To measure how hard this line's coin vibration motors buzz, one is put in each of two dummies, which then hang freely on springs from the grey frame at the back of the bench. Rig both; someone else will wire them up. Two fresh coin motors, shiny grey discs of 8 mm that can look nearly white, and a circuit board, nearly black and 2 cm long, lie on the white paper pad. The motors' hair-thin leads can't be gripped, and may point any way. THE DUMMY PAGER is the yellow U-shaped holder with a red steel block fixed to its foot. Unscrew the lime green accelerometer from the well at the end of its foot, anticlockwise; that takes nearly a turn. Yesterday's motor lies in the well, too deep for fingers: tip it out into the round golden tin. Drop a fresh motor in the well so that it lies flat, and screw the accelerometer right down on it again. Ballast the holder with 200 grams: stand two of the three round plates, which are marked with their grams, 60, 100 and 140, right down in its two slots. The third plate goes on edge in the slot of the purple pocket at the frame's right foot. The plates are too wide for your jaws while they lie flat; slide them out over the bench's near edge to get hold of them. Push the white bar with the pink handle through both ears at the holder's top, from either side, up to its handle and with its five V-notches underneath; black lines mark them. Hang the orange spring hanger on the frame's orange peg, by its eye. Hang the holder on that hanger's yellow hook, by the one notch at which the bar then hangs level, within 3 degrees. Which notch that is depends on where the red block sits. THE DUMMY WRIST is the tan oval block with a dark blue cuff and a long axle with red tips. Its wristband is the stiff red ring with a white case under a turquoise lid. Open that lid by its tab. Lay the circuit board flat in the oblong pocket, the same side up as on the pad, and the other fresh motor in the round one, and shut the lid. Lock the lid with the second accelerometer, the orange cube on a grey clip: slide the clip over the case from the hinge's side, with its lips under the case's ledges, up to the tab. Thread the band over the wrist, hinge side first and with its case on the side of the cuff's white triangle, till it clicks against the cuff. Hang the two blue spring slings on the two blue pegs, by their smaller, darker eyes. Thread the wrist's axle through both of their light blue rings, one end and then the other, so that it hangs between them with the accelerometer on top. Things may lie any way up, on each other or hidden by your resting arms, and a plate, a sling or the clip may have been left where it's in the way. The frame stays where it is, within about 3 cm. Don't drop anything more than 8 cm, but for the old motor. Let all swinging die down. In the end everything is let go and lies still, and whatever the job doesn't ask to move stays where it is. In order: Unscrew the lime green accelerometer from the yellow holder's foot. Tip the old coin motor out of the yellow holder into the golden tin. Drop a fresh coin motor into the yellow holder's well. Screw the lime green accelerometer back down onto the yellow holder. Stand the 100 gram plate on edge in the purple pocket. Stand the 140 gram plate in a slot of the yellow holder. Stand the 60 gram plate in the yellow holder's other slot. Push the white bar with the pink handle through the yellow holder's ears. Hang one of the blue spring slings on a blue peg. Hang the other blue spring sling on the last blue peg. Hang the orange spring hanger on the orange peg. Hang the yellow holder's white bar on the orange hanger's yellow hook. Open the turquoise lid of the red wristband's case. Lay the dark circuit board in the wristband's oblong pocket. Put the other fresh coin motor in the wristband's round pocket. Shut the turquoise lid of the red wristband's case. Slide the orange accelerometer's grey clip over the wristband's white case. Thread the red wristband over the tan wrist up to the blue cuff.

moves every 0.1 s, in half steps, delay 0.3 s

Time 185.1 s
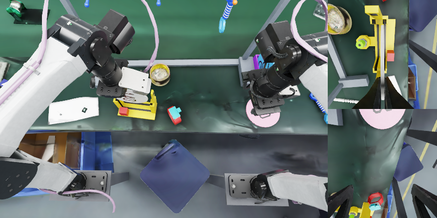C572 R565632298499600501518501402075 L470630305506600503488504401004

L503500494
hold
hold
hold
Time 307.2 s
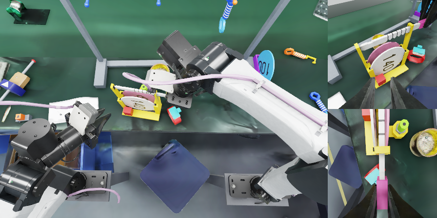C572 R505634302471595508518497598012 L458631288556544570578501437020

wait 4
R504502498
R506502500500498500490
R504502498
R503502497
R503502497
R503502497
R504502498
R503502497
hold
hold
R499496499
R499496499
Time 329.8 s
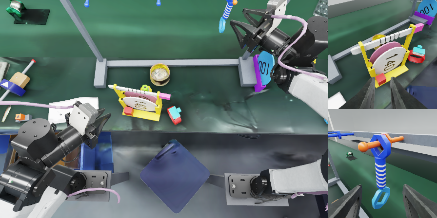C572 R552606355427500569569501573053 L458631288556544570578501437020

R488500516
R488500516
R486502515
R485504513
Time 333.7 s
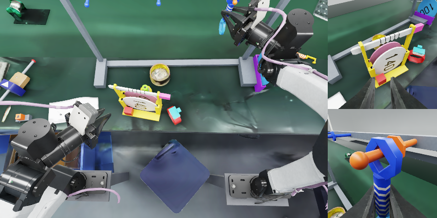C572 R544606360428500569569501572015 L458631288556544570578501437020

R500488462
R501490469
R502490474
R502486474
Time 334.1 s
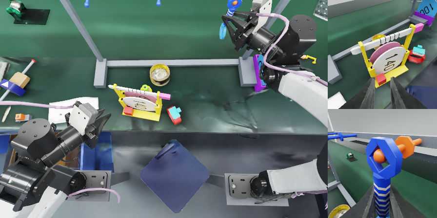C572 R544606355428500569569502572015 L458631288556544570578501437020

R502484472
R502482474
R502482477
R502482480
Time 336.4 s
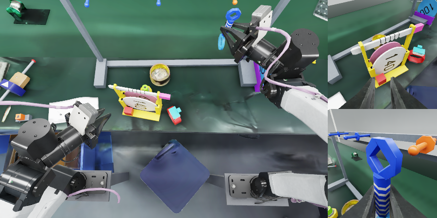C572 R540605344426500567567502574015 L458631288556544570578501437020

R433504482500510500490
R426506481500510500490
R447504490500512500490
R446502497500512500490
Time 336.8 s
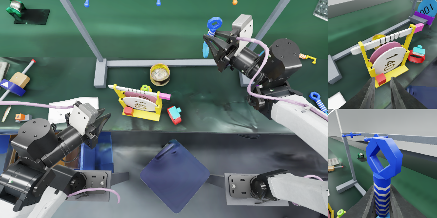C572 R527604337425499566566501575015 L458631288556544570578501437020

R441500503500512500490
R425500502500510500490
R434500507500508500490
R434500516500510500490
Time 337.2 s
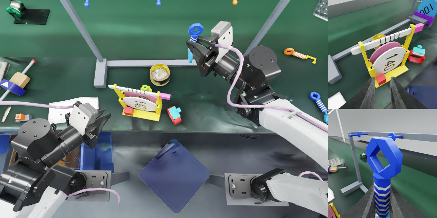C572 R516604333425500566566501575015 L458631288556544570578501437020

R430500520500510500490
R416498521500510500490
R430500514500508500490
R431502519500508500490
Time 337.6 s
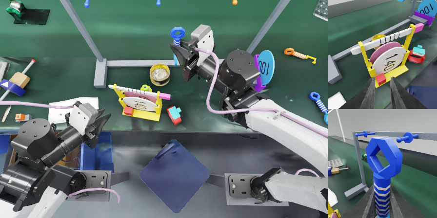C572 R505605331426500567567501574015 L458631288556544570578501437020

R429504524500510500490
R412506525499508499490
R427508517499506499490
R430510520499506499490
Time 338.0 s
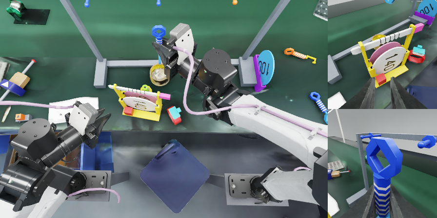C572 R493604332426499567567501574015 L458631288556544570578501437020

R428510526499508499490
R411510529498506496490
R424516520498504496490
R427518520497506494490
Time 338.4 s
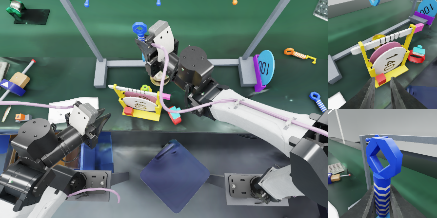C572 R481603334427498568568501573015 L458631288556544570578501437020

R426520527497506494490
R419518529496506496490
R419522523497504494490
R429526522495504493490
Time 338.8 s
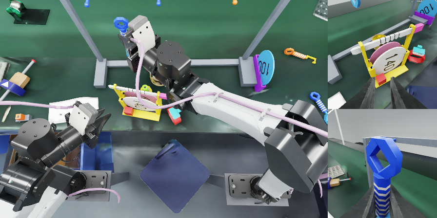C572 R470602337427497568568501573015 L458631288556544570578501437020

R440526518497504494490
R448528518497504494490
R454528515497504494490
R458526513497504494490
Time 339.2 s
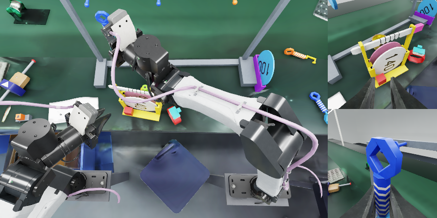C572 R458602341427497569569501573015 L458631288556544570578501437020

R465526509497502494490
R468524506497502494490
R469524507497502494490
R466526507497502494490
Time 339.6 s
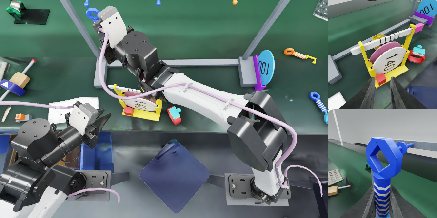C572 R453602343428497569569501572015 L458631288556544570578501437020

R468528506497502494490
R472530504497502494490
R473528503497502494490
R477526501
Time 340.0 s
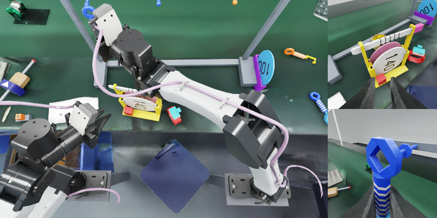C572 R450602345428498570570501572016 L458631288556544570578501437020

R480524501
R483524501
R483524501
R483524501
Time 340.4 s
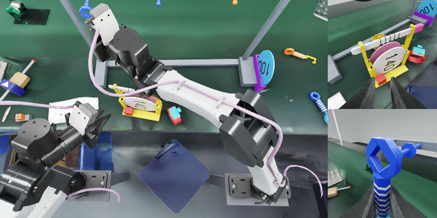C572 R449602345428498570570501572016 L458631288556544570578501437020

R484524499
R491516498
R497504500
R501494501
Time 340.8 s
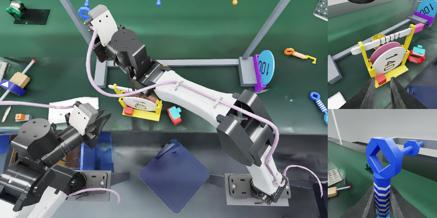C572 R447604345429499570570501571016 L458631288556544570578501437020

R501492501
R501494501
R501496501
R501496501
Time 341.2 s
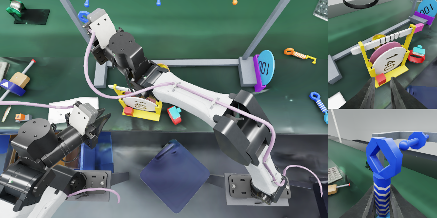C572 R446606345429501570570501571016 L458631288556544570578501437020

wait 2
R501496501
hold
R500496508
R499494516
R498496514503500500490
R501508517
R502518521
R502518524
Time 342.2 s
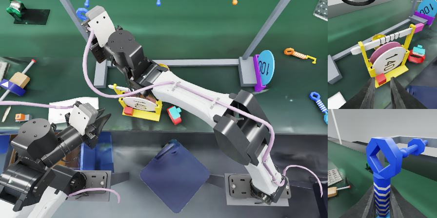C572 R446603345429499570570501571016 L458631288556544570578501437020

R501514523
R501514517498498496490
R499514513500496494490
R499518510498496493490
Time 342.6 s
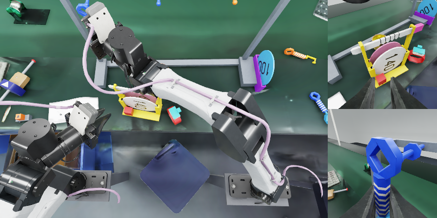C572 R446603348430497571571500570016 L458631288556544570578501437020

R499520507497498494490
R499520504497498494490
R499520504
R499520504
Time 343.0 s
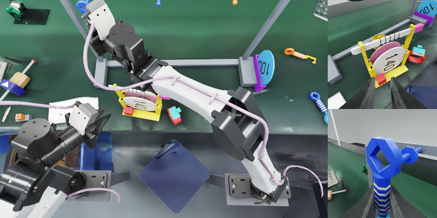C572 R446602350429497571571499571016 L458631288556544570578501437020

R499518504
R499516504
R500510503
hold
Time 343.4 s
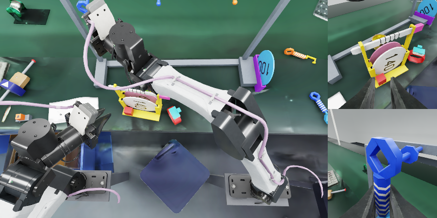C572 R446603350429498570570499571016 L458631288556544570578501437020

hold
R500496503
R500496508
R501496514
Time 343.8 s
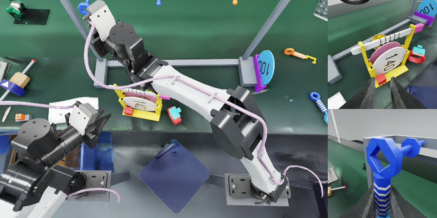C572 R446605350429500570570499571016 L458631288556544570578501437020

R501500517
R501504517
R499504516
R502498515
R502494513
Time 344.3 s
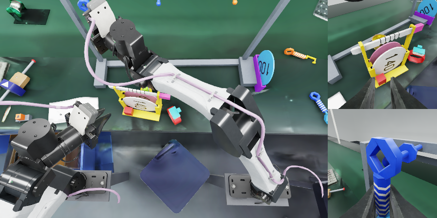C572 R446604352429499570570499571016 L458631288556544570578501437020

R500496506
hold
hold
hold
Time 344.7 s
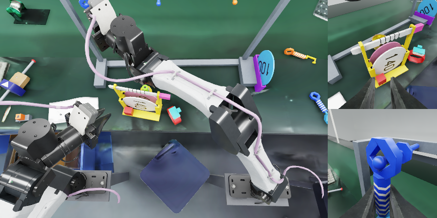C572 R447604355429500570570499571016 L458631288556544570578501437020

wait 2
R499500504
R496502510
R498504514
R501504517
R504506517
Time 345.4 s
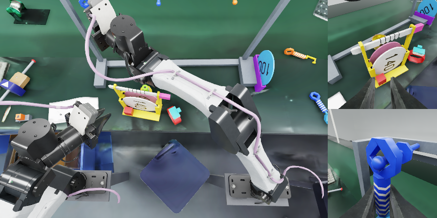C572 R446604355429500570570499571016 L458631288556544570578501437020

R503506514
R502508513
R502508510
R502508507
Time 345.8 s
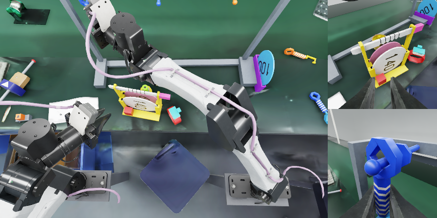C572 R446604357428499570570499572016 L458631288556544570578501437020

R504506504
R504504504
R504504504
R504504504
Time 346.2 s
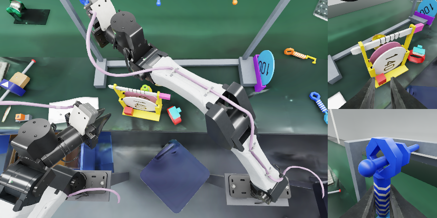C572 R446605358428499570570499572016 L458631288556544570578501437020

R503504503
R503504503
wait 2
R500502500500500500516
R500502500500500500516
R500502500500500500514
hold
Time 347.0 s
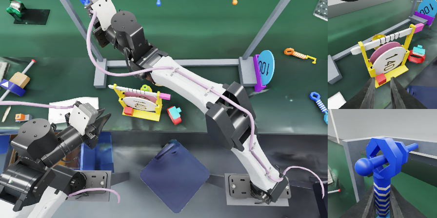C572 R446605359428499570570499572016 L458631288556544570578501437020

hold
hold
hold
hold
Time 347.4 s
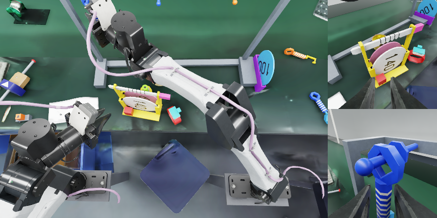C572 R446605359428499570570499572030 L458631288556544570578501437020

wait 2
R503496497
R505490494500500503500
R509482490
R512470487
R515450484505500507500
R518428481506500511500
R522414476509498514500
R524406473511498515500
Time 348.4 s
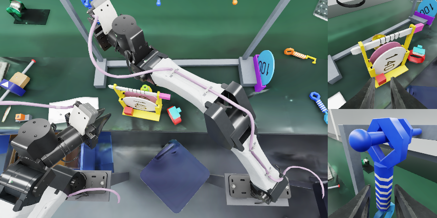C572 R446610359428503570570498572030 L458631288556544570578501437020

R527412468509498514500
R528422466508500512500
R530432465506500511500
R531436463506500511500
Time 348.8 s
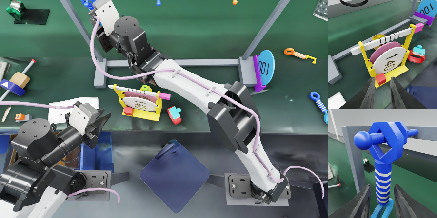C572 R448608357428502570570498572030 L458631288556544570578501437020

R542444457505500510523
R553446454500500508523
R574450449495502506512
R590450449492504503500
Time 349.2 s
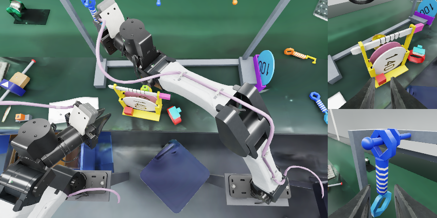C572 R452608353428503570570499572036 L458631288556544570578501437020

R607458449487506502500
R614468450484506499500
R621488445478506494500
R626504442474506490500
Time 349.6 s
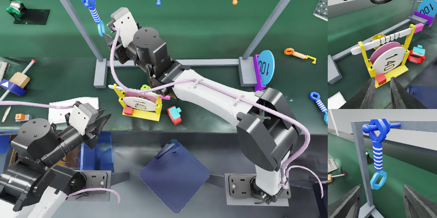C572 R463609346430509570571501571053 L458631288556544570578501437020

R635516439470506489500
R637524436467506486500
R643530436465506485500
R643538433464506483500
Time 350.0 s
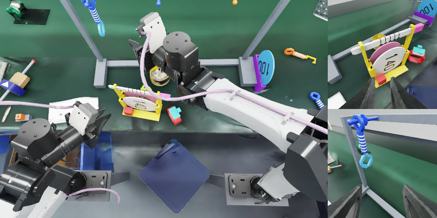C572 R483609339434520573575504567053 L458631288556544570578501437020

R647546431461504480500
R647552431458504481500
R647558431457504479500
R647562428455502478500
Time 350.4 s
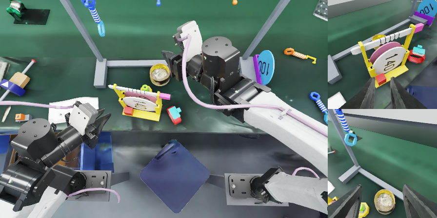C572 R507613331441535572579508561053 L458631288556544570578501437020

R645568427454500477500
R644568426452498475500
R641570423452496475500
R638568423451494477500
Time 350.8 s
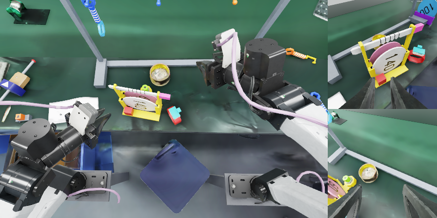C572 R534619326451553569585512552053 L458631288556544570578501437020

R634556428455492478500
R629544436457490479500
R625544444457490482500
R625546446454490482500
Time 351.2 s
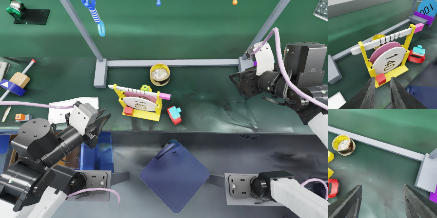C572 R561630319463573558590512541053 L458631288556544570578501437020

R624546448455492484500
R625542452457492482500
R628542458457494479500
R633540462455494478500
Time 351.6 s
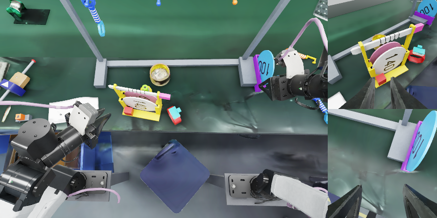C572 R586638315474587542593512534053 L458631288556544570578501437020

R634540466454496479500
R636540467452498478500
R637540468451500480500
R636538473450502481500
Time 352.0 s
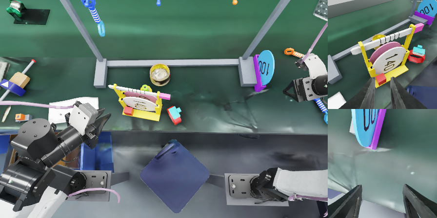C572 R610645313484595526595508529053 L458631288556544570578501437020

R635536474450502481500
R631536476448504482500
R593538469456502486500
R558542463463500493500
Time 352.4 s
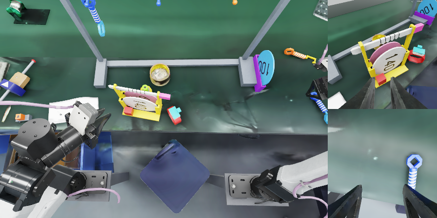C572 R636654314496600507597502524053 L458631288556544570578501437020

R515534457470498500500
R498522463479496502500
R492508473486496503500
R489500476490496505500
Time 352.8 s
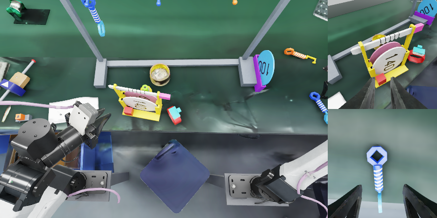C572 R653663314505599491598497521053 L458631288556544570578501437020

R486500477489498506500
R483500477489498506500
R483500477489498506500
R483500477490498508500
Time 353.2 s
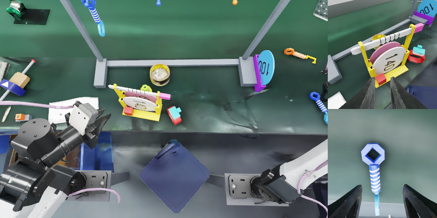C572 R655665313507599488598496521053 L458631288556544570578501437020

R484500479490498508500
R486498482492498506500
R491498489494500503500
R494498495
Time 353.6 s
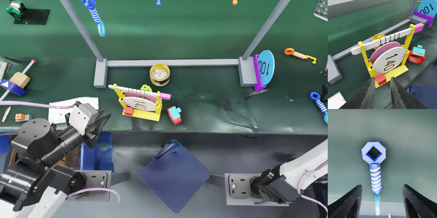C572 R654665312506599486598497522053 L458631288556544570578501437020

R497498497
hold
hold
hold
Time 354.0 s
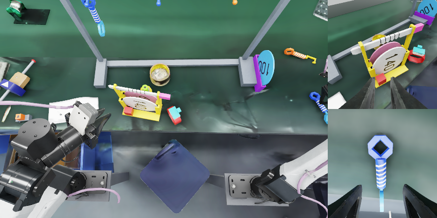C572 R653665310504599483597500522053 L458631288556544570578501437020

R500496503
R500496503
R500498503
hold
R501498501
R503496503
R503496503
R503508500
R503520497501500501500
R504532496
R507532498
R508532500
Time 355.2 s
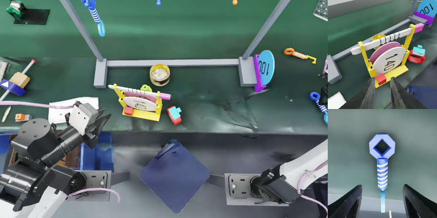C572 R652666309503598482597501522053 L458631288556544570578501437020

R508530500
R507528501
R507528501
R507528501
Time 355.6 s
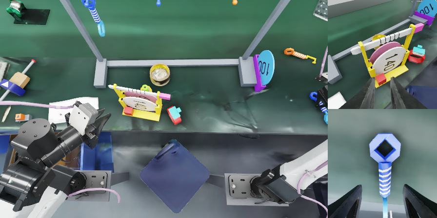C572 R652670308503598482598501522053 L458631288556544570578501437020

R508528500
R507528498
R504524498
R501522499
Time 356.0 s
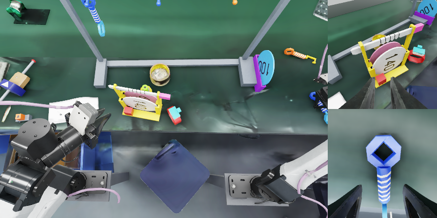C572 R652672308504599483598500521053 L458631288556544570578501437020

R501520499
R501520499
R501518499
R501518499
